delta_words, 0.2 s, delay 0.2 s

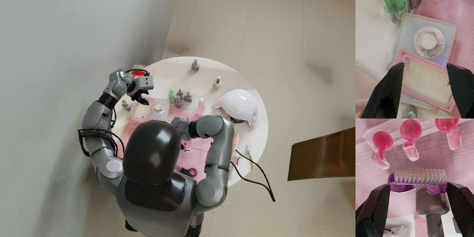R 43 876 375, 22 94 26, -78 0 63, 57. L -127 785 484, 49 87 4, 9 0 -100, 46. Camera 897, 0 90 45, 100 0 0

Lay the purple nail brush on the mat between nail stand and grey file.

R left 3 up 34 near 3 tipnear 1 close 41 L right 0 tipaway 0 close 1
